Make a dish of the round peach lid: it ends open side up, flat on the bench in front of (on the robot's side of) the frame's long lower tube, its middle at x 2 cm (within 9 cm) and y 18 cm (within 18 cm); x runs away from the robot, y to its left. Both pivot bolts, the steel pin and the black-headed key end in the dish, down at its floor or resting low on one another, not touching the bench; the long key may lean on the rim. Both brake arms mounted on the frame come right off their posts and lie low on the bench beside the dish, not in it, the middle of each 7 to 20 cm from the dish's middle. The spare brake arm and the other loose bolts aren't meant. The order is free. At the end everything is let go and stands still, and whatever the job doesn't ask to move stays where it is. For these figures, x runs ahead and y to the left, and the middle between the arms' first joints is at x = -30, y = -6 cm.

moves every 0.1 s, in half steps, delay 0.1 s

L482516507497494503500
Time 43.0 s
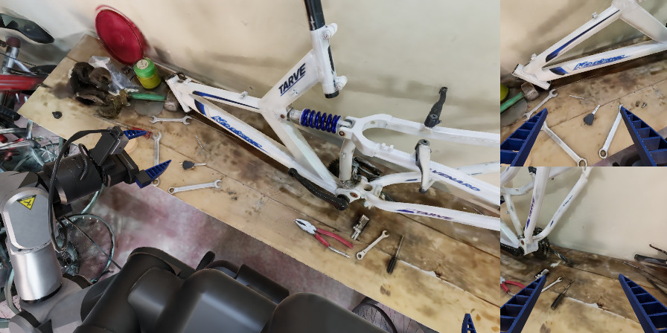C572 R626647218509526596600499491102e561631118 L439651313560556557567503426102e397647219

L463530515491490505500
L443550525487482506500e480458486
L431560530484478509500e473446484
L415578530478476511500
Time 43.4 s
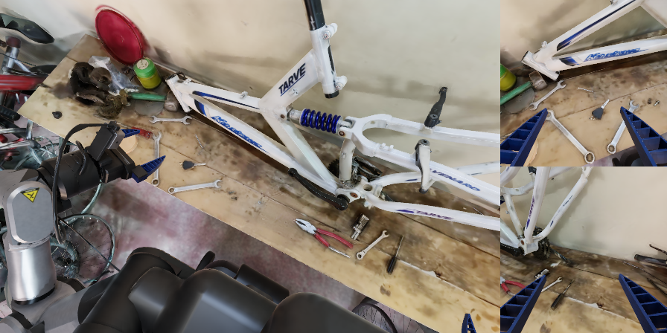C572 R626647218509526596600499491102e561631118 L431657317553561559574502432102e396644218

L409580535478474511500
L409580538478472511500e479464525
L410578537478472511500e477462532
L408582533476474512500
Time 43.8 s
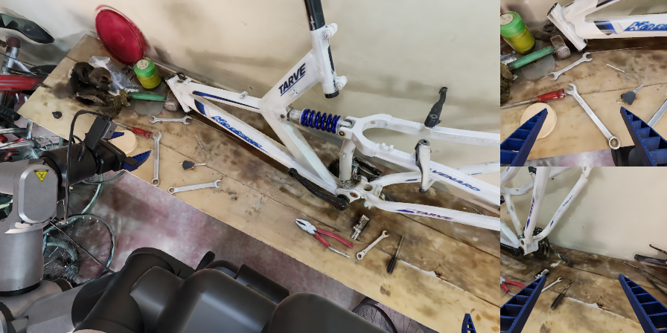C572 R626647218509526596600499491102e561631118 L412673325536573557585499448102e392637222

L409580535478474511500
L423568536482476510500
L432560531484478509500
L451544523488484505500
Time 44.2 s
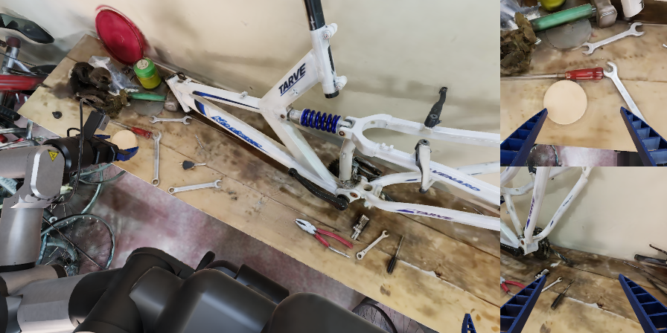C572 R626647218509526596600499491102e561631118 L395688332520584551593499464102e389633231

L463532518493490504500
L482516510497494503500
L495506504
hold
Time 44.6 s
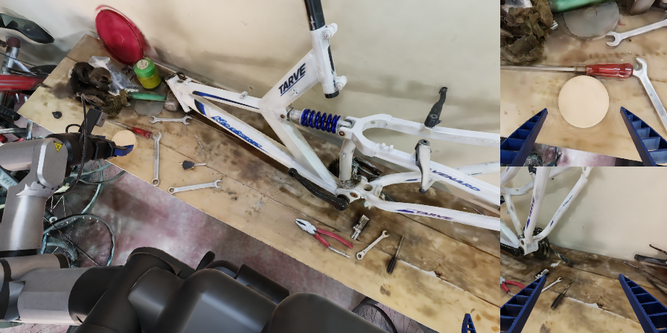C572 R626647218509526596600499491102e561631118 L388694334514587548596500471102e389632237

hold
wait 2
L502518509
L504536517
L504538517
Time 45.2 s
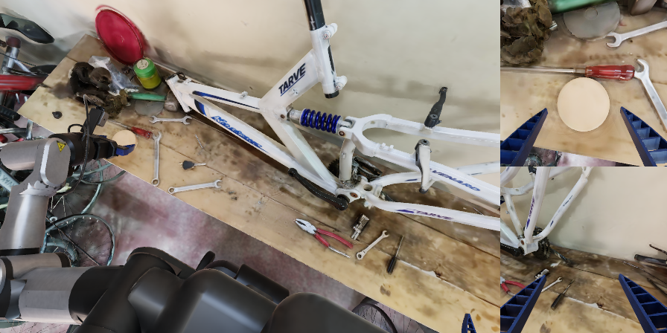C572 R626647218509526596600499491102e561631118 L389696336514586548596500471102e389633238

L504530517
L502518512500502500473
L501508504500502500473
L500500500500500500485
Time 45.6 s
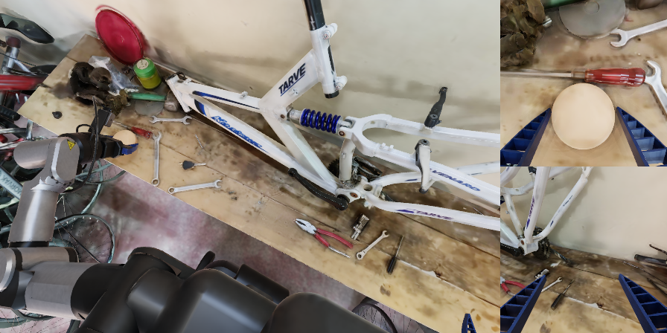C572 R626647218509526596600499491102e561631118 L389701338515586548596500471089e390636241

L500500500500500500491
L500500500500500500491
L499500498500500500491
R479500510503496503500 L503468497
R458500522505492509500 L507434496
R436500533509488514500 L531406487496502493490
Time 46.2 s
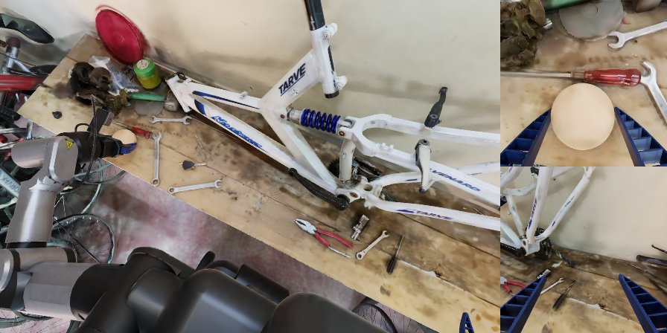C572 R623647219507525597600501493102e561632119 L390697338515586548596500471086e390634240

R427500538510486515500 L553400473493502482490
R408498549511482519500 L581416463488502471490
R393498556514478522500 L600438454483504462490
R383498560517476523500 L609450449481504456490e492468491
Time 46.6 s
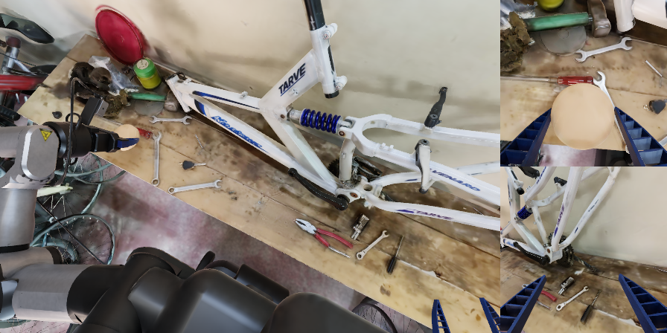C572 R607647227494518598599513504102e558635119 L404680332530586542594481470086e388628239

R381496561518476524500 L612450450482504455490e492466488
R380496562516476525500 L608456445479504457490
R380496562516476525500 L609456447481504456490
R380496562516476525500 L611454448482504455490
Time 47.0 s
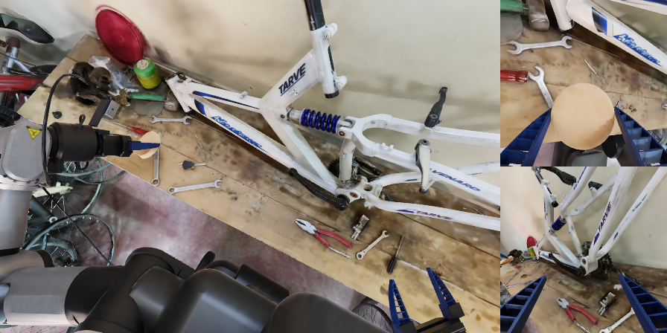C572 R583647240475504597593528523102e557641123 L427669321558576529581448473086e387624237

R380496562516476525500 L614452448482506455490e497494484
R378494564516476525500 L615454447482506455490e497490484
R379492561516476525500 L610460444479504457490
R379492561516474525500 L613458444480504454490
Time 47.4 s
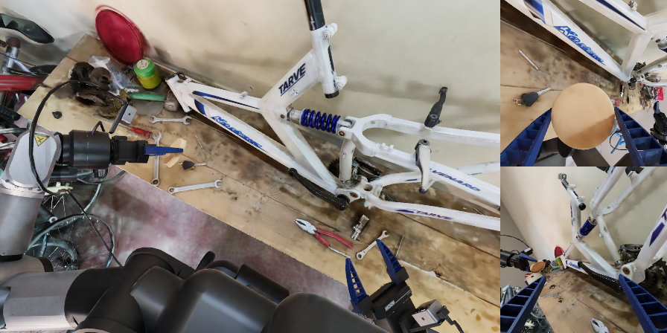C572 R559647252461489591582540540102e557651130 L451659311581555519558421479086e387626234

R381494561516476525500 L615454447481506453490
R381494561518476524500 L615452447481506453490
R381492561516476525500 L615452447481504453490e515546487
R384494559515476524500 L612452447482504455490e521550488
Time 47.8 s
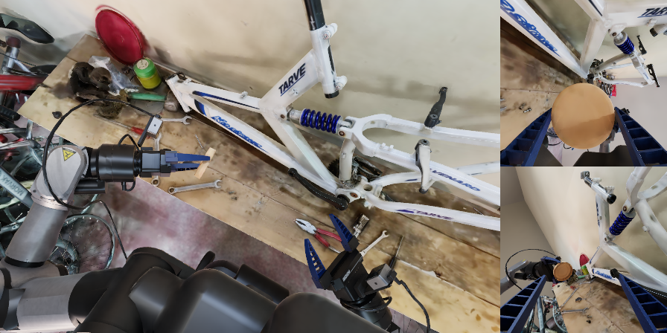C572 R535646265449471581566547558102e555663143 L474650301596527510528404490086e390635232

R390494556517478523500 L608454448481506456490
R414496544513482518500e504532570 L589460456485506463490
R436496533507486515500e518522553 L572468465488504471490
R448504523505488509500 L556474473491502477490
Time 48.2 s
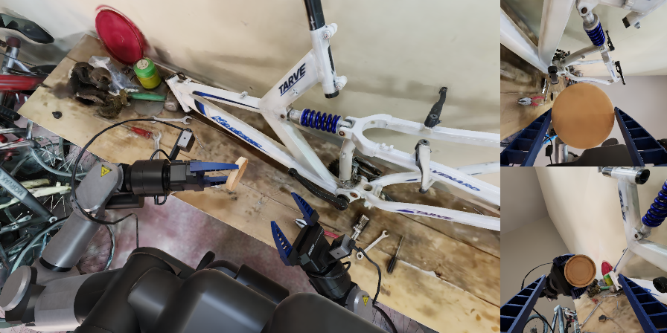C572 R516645275445456571551549570102e552672158 L494641292600500506500400501086e394644230

R454500523505490509500 L546478477493502480490
R475498514504494505500e508508525 L525488486497502490490
R491498505e515502508 L508496494
hold
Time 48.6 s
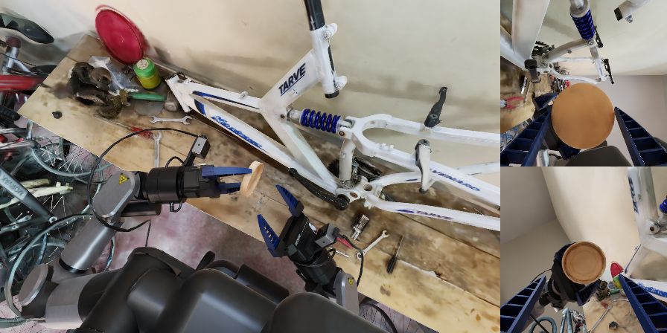C572 R510645278443451566545550575102e553674165 L501638288599490506489401506086e398650229

hold
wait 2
R483490520
R464480541
R458470543
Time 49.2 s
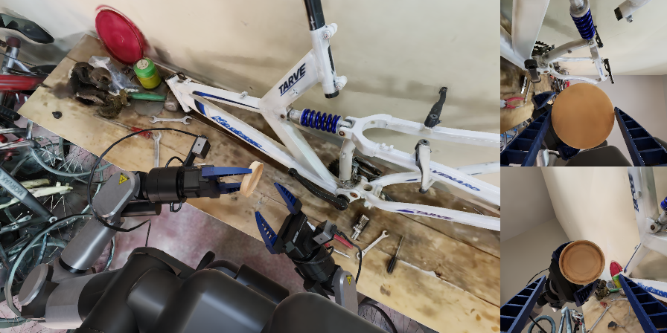C572 R507645281443452567545550574102e554675167 L501638288599490506489401506086e397650229

R463472539e520508546
R471476530e531504539
R473482520
R486490512500500500473
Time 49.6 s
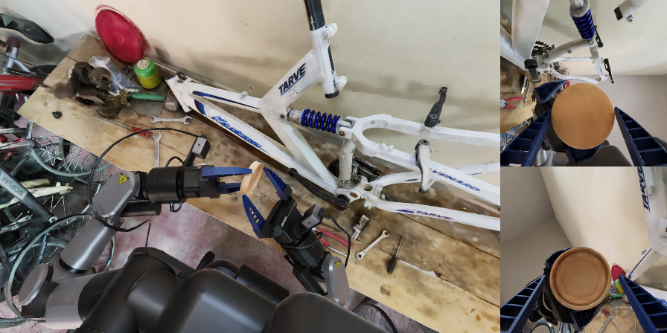C572 R501640288443452567545550574102e556676175 L501638288599490505489401505086e397650229

R494496505500500500473
R498498501500500500484e518500506
R500500503500500500492e518500506
R498502501500500500492
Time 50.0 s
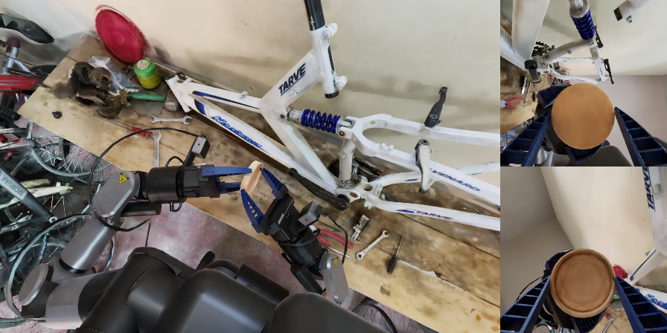C572 R499638289443451566545549575084e557676177 L501638288599490506489401505086e398650229

R501502502500500500492
hold
hold
hold
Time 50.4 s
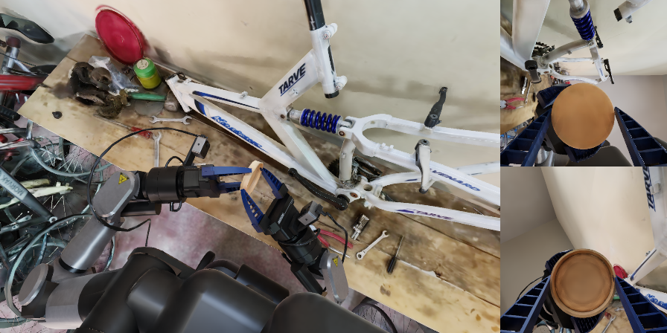C572 R499638289443451566545549575084e558676178 L501638289599490506490401505086e397650229

hold
hold
L499500498500500500514
L499500498500500500506
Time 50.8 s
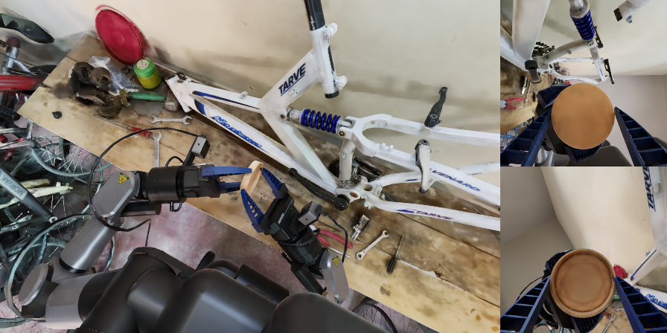C572 R499639289443451566545549575084e558676178 L501638288599490506490401505087e398650229

L496500501500500500514
R500498497 L491502505500498500509
R506510492497500497490e535496494 L470506505500498500506
R511520488495500491490e552492490 L449508504
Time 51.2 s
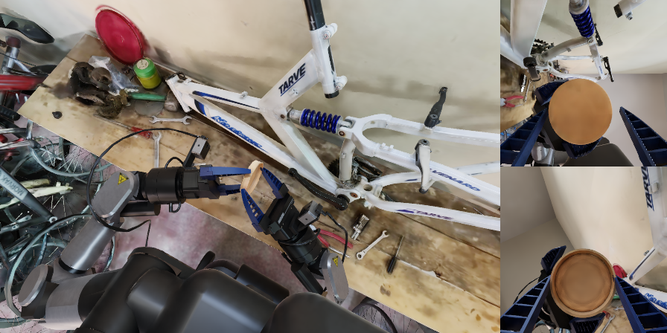C572 R500639290443452567545550574084e560676178 L500638287599489504489401505101e397649229

R499542498487498472490 L425520514512502511495
R491552511481498459490 L410528521525508523495
R486556517480496449490 L422534532534514534488
R481558518478494446490 L442534536541518539490
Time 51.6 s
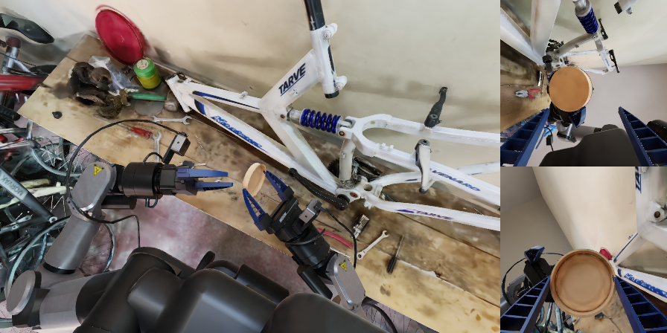C572 R501649292436474572556548567084e579669183 L486642288600500497500400494095e395645229

R477554517479492444490 L456532537546520542485
R482534507488494461490 L475518526528510524490
R486540512488494458490 L477516525527512522494e483446538
R484560519479496450490 L466530528538518533490e480424548
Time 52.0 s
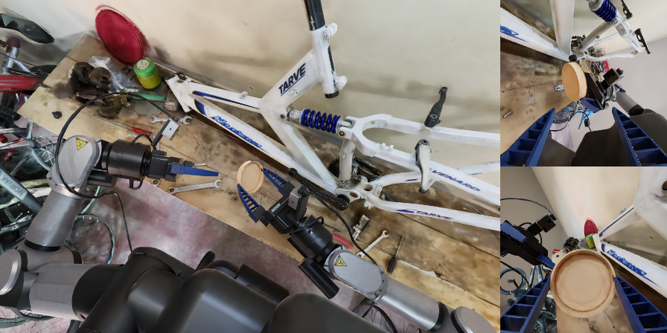C572 R499660296431506572568539562084e604643211 L478648294596524489520407468080e391637241

R484560524477494441490 L459536535543520542490
R480558522477492441490 L457536536543520542485
R484556527479494442490 L459532538545522541490
R485560531479494442490 L461530538545522541485e495428525
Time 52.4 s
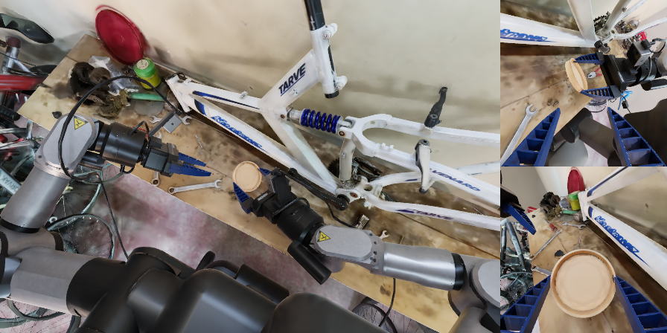C572 R496674300440546566579522557084e596613235 L470656299583554486536430438064e389624249

R484566534478494443490 L461530538545522541490e496426517
R487566540487496456490e374446546 L460534534545520543485
R486566543493496470490e410504529 L460532534545520541490
R490568529494500487490 L465528533542522538487
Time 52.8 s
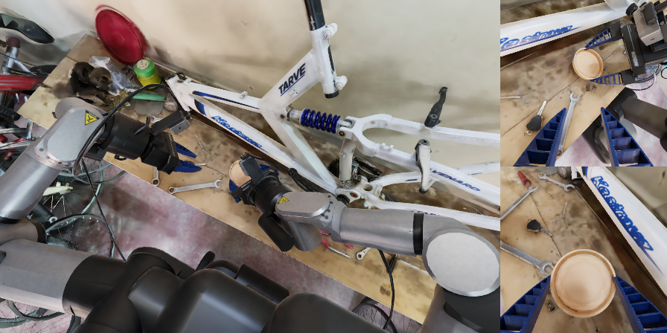C572 R494688307459572556582502557084e572594248 L462663306561579496540465415046e388613252

R489560525 L467526533540520535491e499466496
R496552511 L477518525532516525491e499468493
R498540501e514560501 L479514515522512520495
R499522498498500501516e523550496 L488506510512506511500
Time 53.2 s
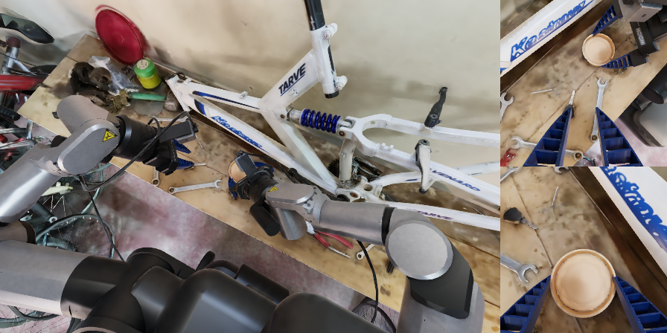C572 R492699311462574555581499558084e566602251 L456668311543590510532496405033e388608252

R499510496498504504517 L498500507
R499502498498502501512 L501498507
R499502496 L501498504
L500498506
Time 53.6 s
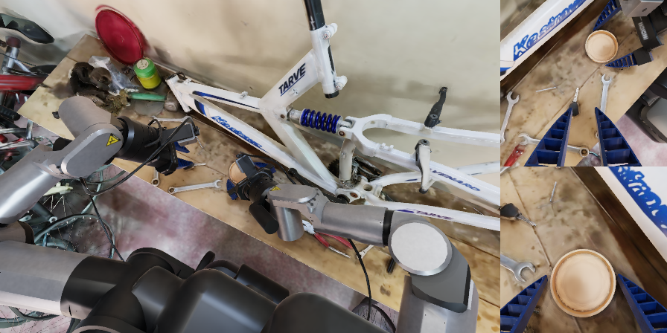C572 R492701311462574555582500557098e569608250 L455669312540591512530499405032e388607252

L500498506
L500498503
hold
hold
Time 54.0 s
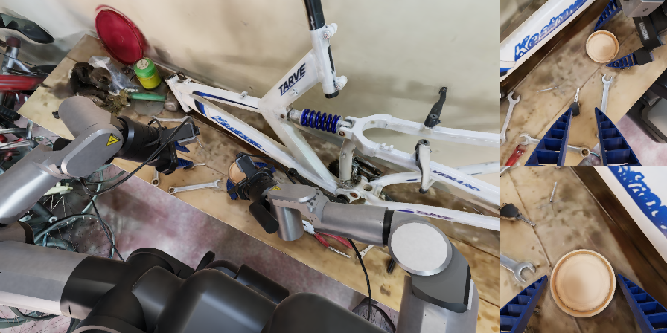C572 R492701311462575555582500557099e569607250 L455668312540591513530500405032e388607252

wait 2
R504472481501500502500 L500516518504522505500
R510444460501498502500 L500532534509546508500
R513430426509490508500 L499548551513568512500
R516432398517482514500e612520453 L497558558513582515500
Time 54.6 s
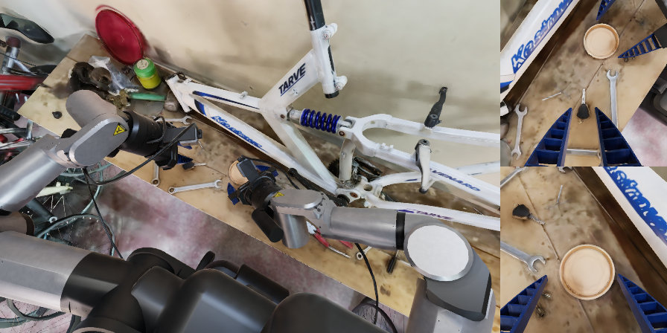C572 R494694305460573555581500559099e575605248 L455673317539592508506507400032e391603258

R535446381517482517496e634544429 L497556555512576514494
R529472429508492512500 L491538542510550512494
R540476432508494512500 L485538541510546515500
R526478457509494508500 L493532532506540510500
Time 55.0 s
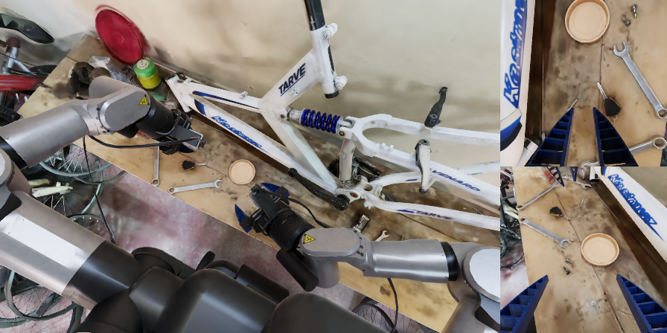C572 R499684287448562558574500567096e595608237 L455682327533594499457515411027e404589275

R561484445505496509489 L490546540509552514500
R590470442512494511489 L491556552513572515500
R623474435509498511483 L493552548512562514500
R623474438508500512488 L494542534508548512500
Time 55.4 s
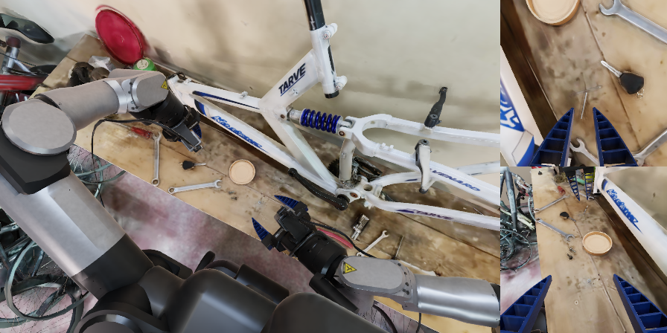C572 R513678276440553560570499571084e611609217 L454691337523597496422516440026e420586287

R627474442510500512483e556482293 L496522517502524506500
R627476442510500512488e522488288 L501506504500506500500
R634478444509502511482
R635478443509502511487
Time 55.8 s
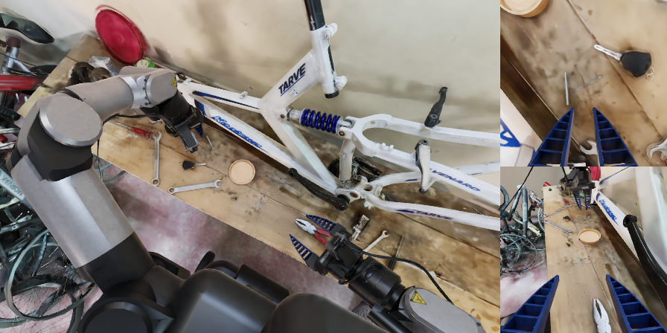C572 R535671265433542561568500574063e622605180 L454695340519598495413514453026e425589292

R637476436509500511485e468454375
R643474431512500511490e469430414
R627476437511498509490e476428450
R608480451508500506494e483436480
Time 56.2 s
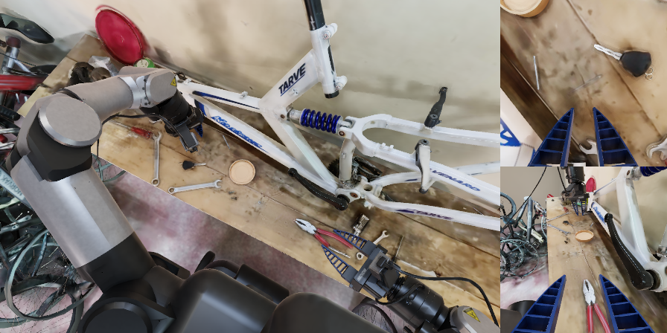C572 R553666256429533563566501575045e618601162 L454695340519598495413514453026e425589291

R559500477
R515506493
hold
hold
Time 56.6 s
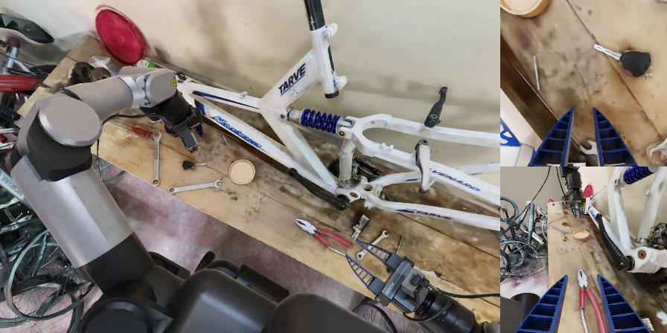C572 R563665251429531564567500574041e616594159 L454695340519598495413514453026e425588291

hold
L522498492514498507500
L545494485526498512500
L568486479533500514500
L551486483525500511500
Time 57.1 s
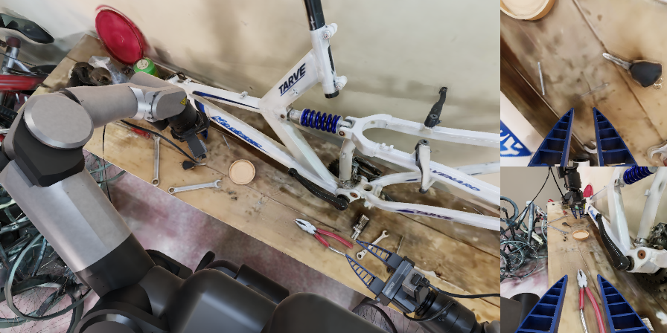C572 R563665251429531564567500574041e616593159 L459695338513599507414515452026e427583289

L548490483523504512500
L538492489525500511500
L560486475534502516500
L587468494541496520500
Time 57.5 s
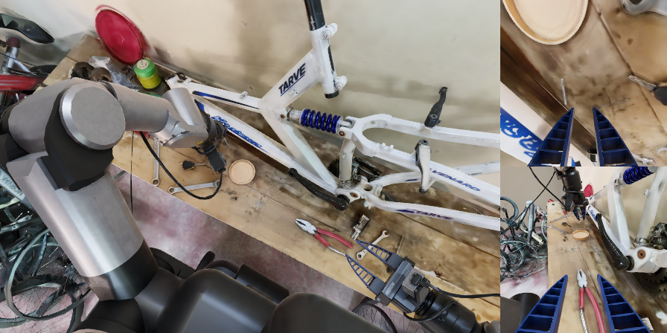C572 R563665251429531564567500574041e616593159 L470693335506597524413517453026e443571288

L552482477537500521500e554490493
L551500486539500515500e494524518
L568512500543502508500e494546536
L568508513536504499500e499542530
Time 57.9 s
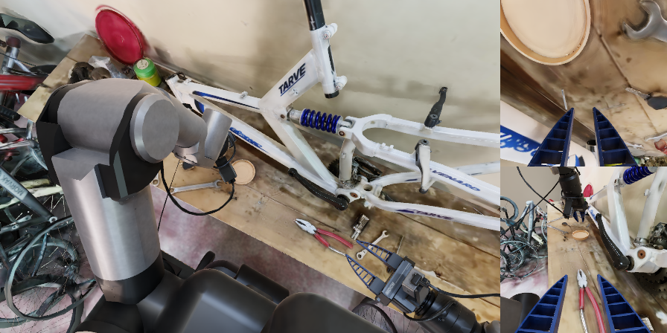C572 R563665251429531564567500574041e616593159 L472694330492593535412510453026e460567287

L557502509520506493500e500526518
L520502499505502496500
hold
hold
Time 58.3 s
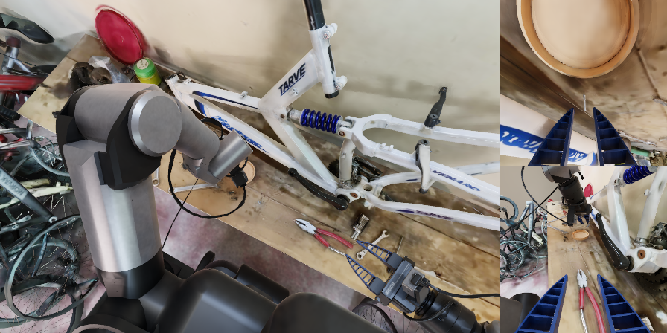C572 R563665251429531564567500574041e616593159 L480694332495589546412517456026e459572290

hold
hold
L499514508500500500491
L499530517500500500491
L499534517500500500494
